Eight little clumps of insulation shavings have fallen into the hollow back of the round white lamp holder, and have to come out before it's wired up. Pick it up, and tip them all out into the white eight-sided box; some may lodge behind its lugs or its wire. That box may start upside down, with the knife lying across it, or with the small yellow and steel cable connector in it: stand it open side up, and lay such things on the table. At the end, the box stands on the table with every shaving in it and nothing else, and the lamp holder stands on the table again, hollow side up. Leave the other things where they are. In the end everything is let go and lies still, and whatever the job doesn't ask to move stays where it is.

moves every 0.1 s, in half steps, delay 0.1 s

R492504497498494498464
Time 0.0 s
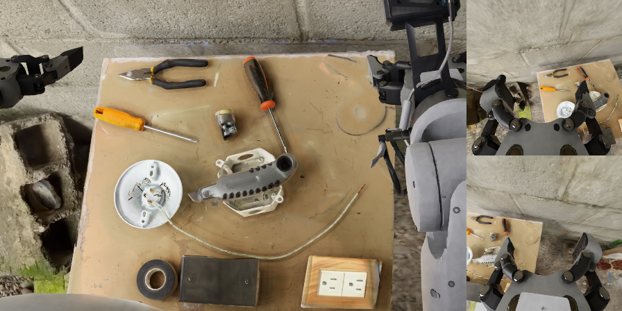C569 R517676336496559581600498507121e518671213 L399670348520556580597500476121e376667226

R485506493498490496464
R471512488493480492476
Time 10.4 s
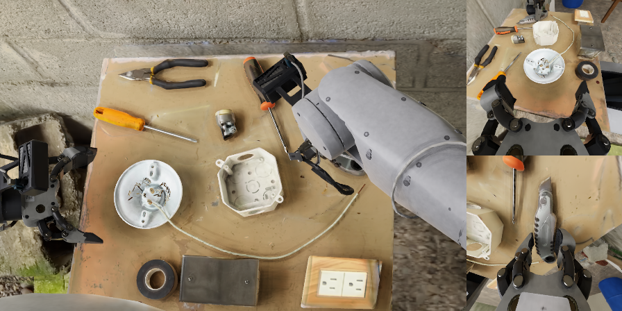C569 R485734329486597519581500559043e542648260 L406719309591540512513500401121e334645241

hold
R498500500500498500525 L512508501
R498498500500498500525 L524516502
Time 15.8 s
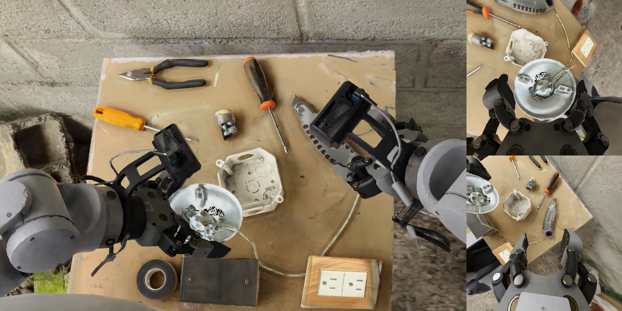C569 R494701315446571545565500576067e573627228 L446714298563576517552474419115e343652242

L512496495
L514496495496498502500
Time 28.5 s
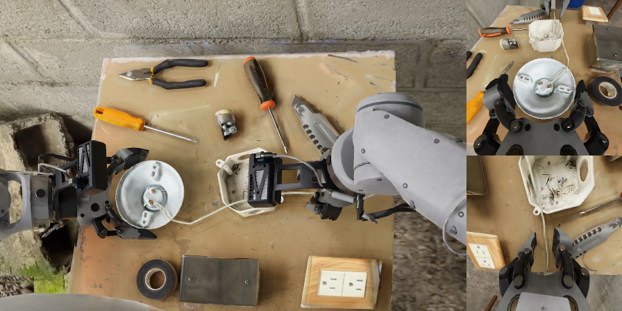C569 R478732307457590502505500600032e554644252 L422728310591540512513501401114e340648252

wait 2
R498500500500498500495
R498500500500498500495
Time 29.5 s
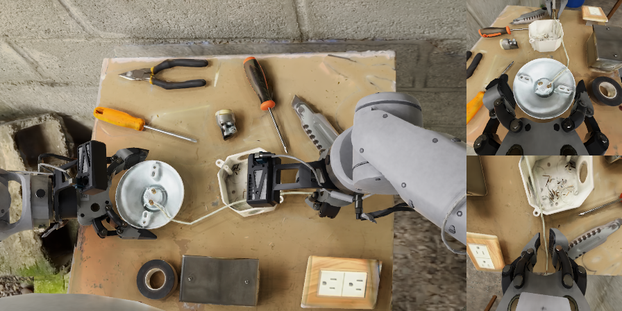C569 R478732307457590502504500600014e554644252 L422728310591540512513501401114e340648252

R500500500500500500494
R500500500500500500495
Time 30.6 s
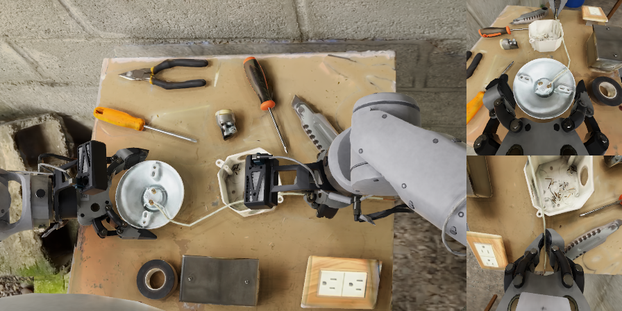C569 R477729305458591501503501600002e555643252 L422728310591540512513501401114e340648252

R497474460502494500500
R499488458502494500500
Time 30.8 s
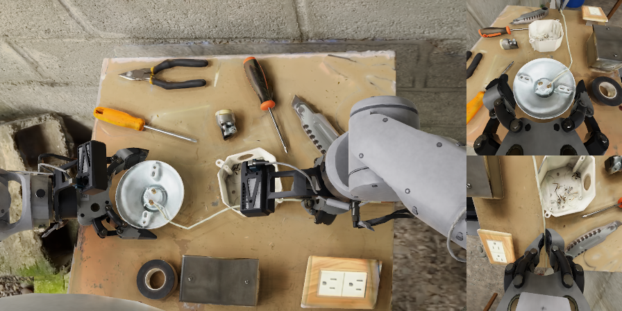C569 R476726303457591500502500600002e556642250 L422728310591540512513501401114e340648252

R499500456500494500500
R500500474
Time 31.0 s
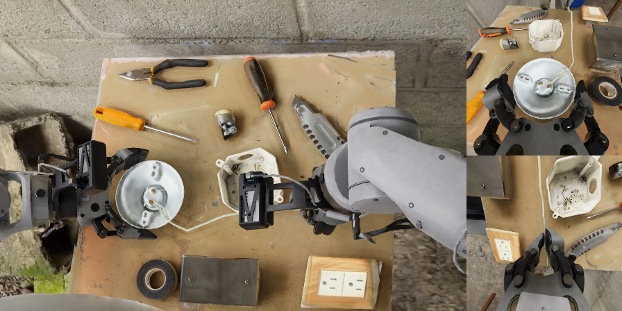C569 R476725298457591500499500600002e558641248 L422728310591540512513501401114e340648252

R501506480
R501512484500498500500
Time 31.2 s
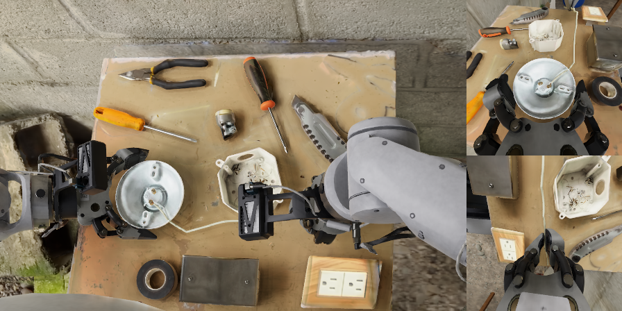C569 R476726296457590500499499600002e559641247 L422728310591540512513501401114e340648252

R501514480
R503512484
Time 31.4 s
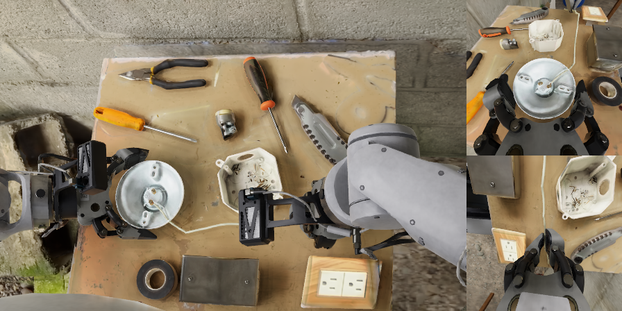C569 R476727294457590499498500600002e559641247 L422728310591540512513501401114e340648252

R503510486
R501506490
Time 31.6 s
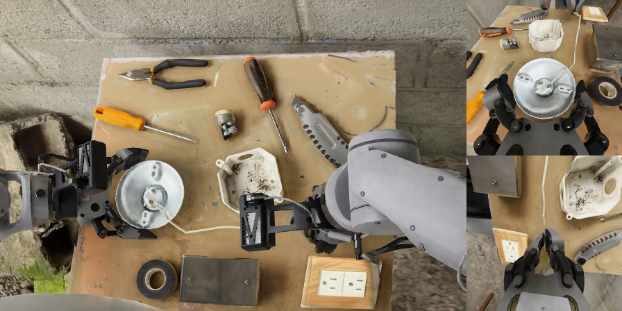C569 R476728293457590499498500600002e559642246 L422728310591540512513501401114e340648252

R501506492
R502510494
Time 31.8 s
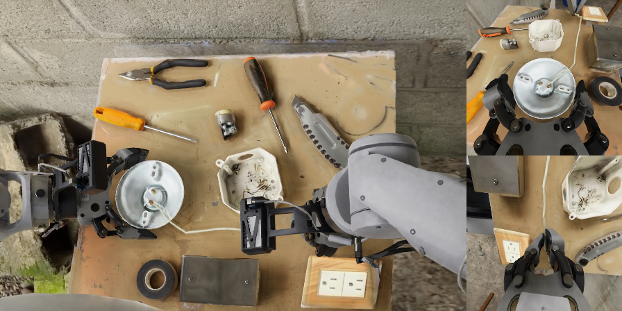C569 R476728293457590499498500600002e559642246 L422728310591540512513501401114e340648252

R502514494
R502510496
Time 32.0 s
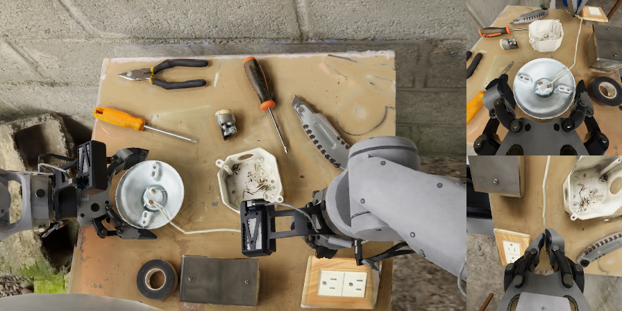C569 R476729292457590499498500600002e559642246 L422728310591540512513501401114e340648252

R500504498
hold
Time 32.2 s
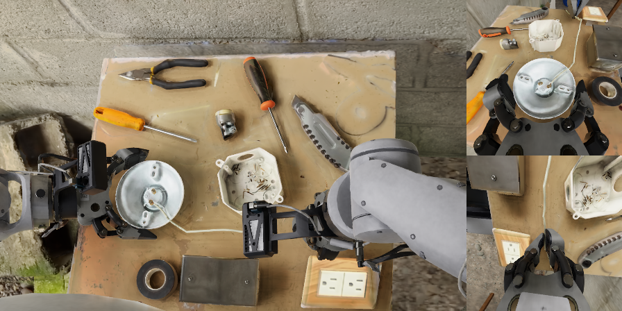C569 R476730292457591499498500600002e559642246 L422728310591540512513501401114e340648252

hold
hold
R500500500500498500515 L500500502500500500514
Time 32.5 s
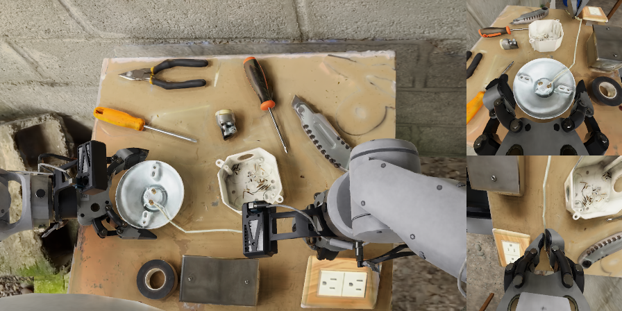C569 R476730292457590499498500600002e559642246 L422728310591540512513501401114e340648252

R500500500500498500515 L500500500500500500506
R500500500500500500510 L500500500500500500505
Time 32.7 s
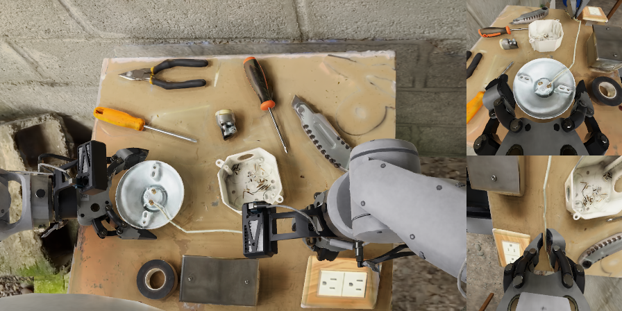C569 R476730292457590499497500600014e559642246 L422728310591540512513500401118e340648252

hold
hold
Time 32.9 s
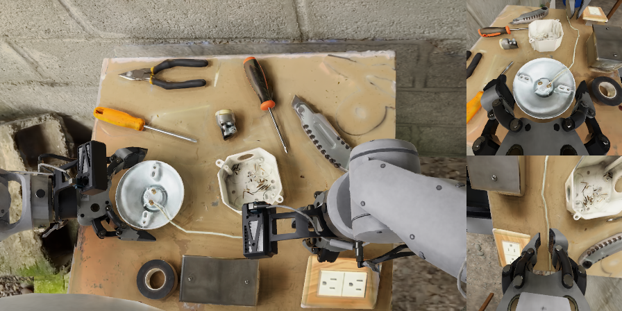C569 R476730292457590499497500600016e559642246 L422728310591540512513500401119e340648252

hold
hold
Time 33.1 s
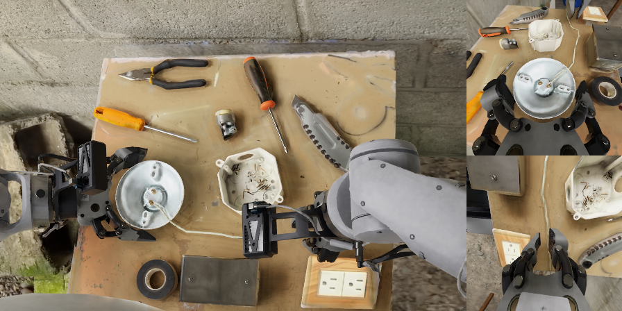C569 R476730292457590499497500600016e559642246 L422728310591540512513500401119e340647252

R502488500 L490494501
R506478500 L478488500
R514454503 L458472495
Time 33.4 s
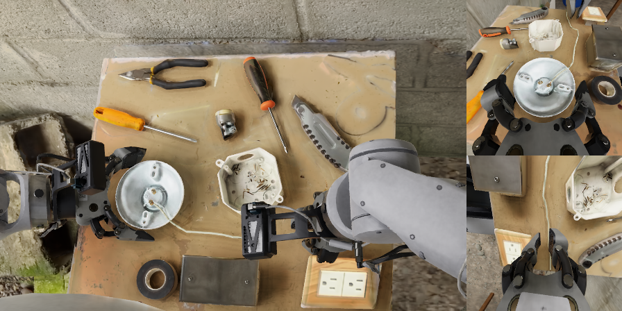C569 R476728291457590499497500600016e560641245 L420727311591540512513501401119e339646251

R520438505 L443458492
R535428507 L435440493
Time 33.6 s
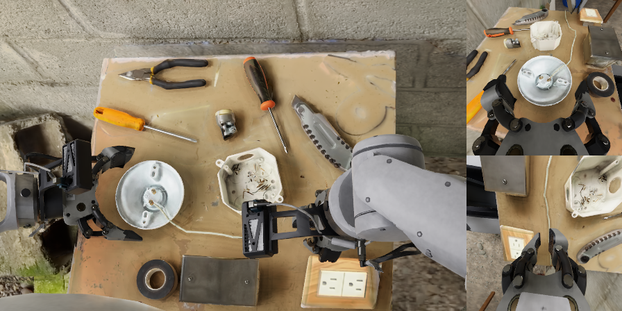C569 R478722291457590498497501600016e562639244 L415723310591540512513500401119e335642250

R547426507 L437428493
R557428508 L441424492
